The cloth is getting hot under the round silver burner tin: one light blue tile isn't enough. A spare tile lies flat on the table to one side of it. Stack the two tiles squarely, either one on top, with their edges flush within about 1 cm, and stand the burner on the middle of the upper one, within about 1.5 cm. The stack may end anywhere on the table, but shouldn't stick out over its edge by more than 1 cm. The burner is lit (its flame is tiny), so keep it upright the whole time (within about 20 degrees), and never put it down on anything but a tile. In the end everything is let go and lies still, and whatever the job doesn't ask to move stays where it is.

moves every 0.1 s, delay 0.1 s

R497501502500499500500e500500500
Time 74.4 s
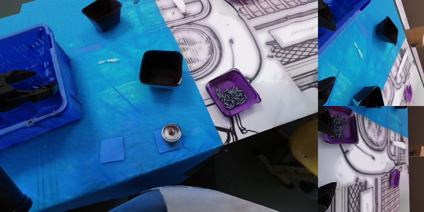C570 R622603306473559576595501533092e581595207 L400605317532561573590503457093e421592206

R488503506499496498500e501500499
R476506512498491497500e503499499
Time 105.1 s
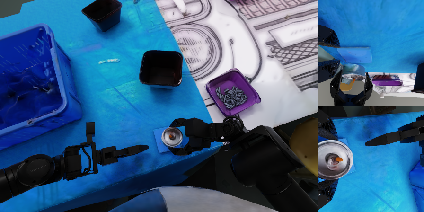C570 R497650271429571503505500600075e588592197 L478650260585547522546412511024e380553214

R490512501
R490510501
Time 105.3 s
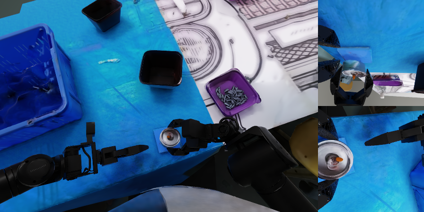C570 R495652271429571503505500600075e587592197 L478650260585547522546412511024e380553214

R494508501
R497506501
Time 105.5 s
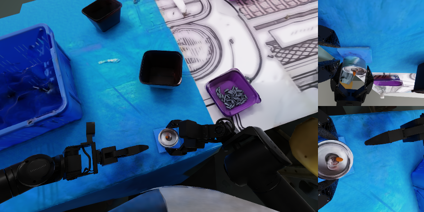C570 R494654270430571503505500600075e586592198 L478650260585547522546412511024e380553214

R499506502
R499505502
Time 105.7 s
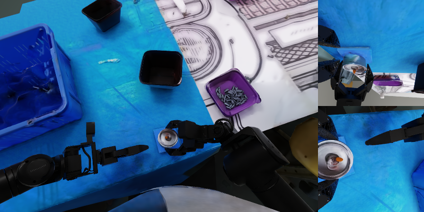C570 R494655270430571503505500600075e585593198 L478650260585547522546412511024e380553214

R499504502
R499503502
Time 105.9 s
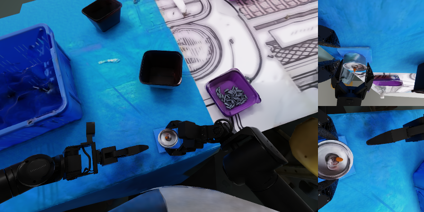C570 R494656270430571503505500600075e585593198 L478650260585547522546412511024e380553214

R499502502
R499501502
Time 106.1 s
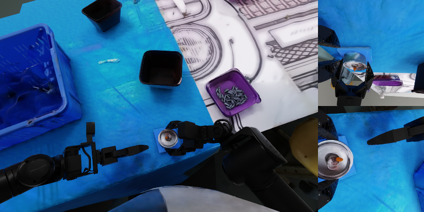C570 R494657270429571503504500600075e585593198 L478650260585547522546412511024e380553214

R499501502500501500518
R499501502500501500518
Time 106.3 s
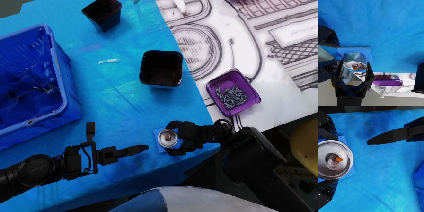C570 R494657270429571503504500600076e585593198 L478650260585547522546412511024e380553214

R500501501500500500516
R500501501500500500508
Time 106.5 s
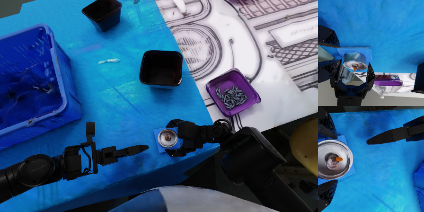C570 R493657271429571503505500600087e585593198 L478650260585547522546412511024e380553214

hold
hold
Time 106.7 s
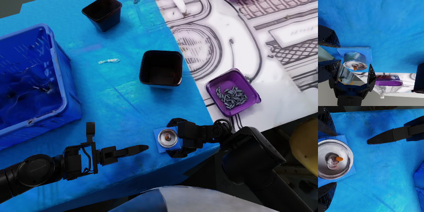C570 R494657271429571503505500600092e585593198 L478650260585547522546412511024e380553214

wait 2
R503495500
R507491500
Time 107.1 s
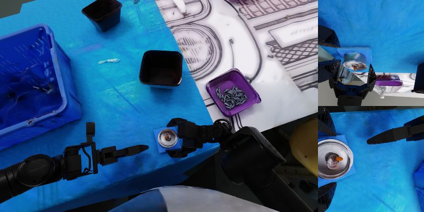C570 R494657271429571503505500600092e585593198 L478650260585547522546412511024e380553214

R510488498
R509490497
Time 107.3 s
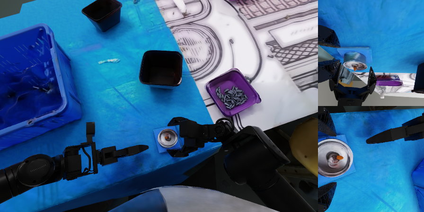C570 R495655271429571504505500600092e586592198 L478650260585547522546412511024e380553214

R508490497
R509489498
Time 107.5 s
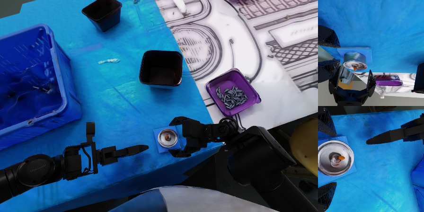C570 R496653271429571504505500600092e587592197 L478650260585547522546412511024e380553214

R510488498
R508490498
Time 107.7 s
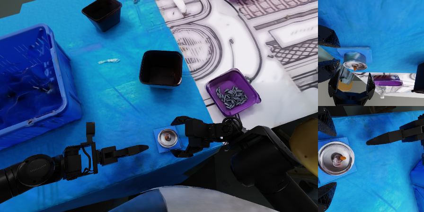C570 R498650271429571504505500600092e589591197 L478650260585547522546412511024e380553214

R507490497
R507488497
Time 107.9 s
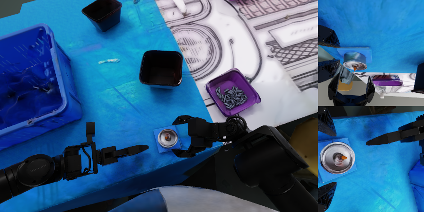C570 R500648271429571504505500600092e590591196 L478650260585547522546412511024e380553214

R508487498
R507489498
